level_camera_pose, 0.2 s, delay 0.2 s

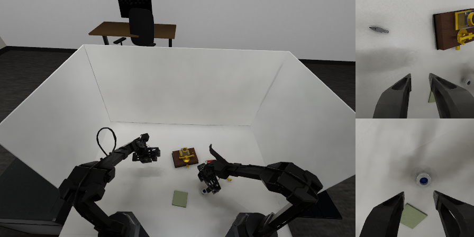R 175 856 334, -2 100 1, 45 2 -89, 48. L -113 799 445, 34 92 18, 94 -35 1, 27. Camera 943, 2 72 70, 100 -3 0
R544714333498600501545502411048 L472700361534592518594465501027

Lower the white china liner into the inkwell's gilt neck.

R545717331500600500545500411049 L472700361534592518594465501026
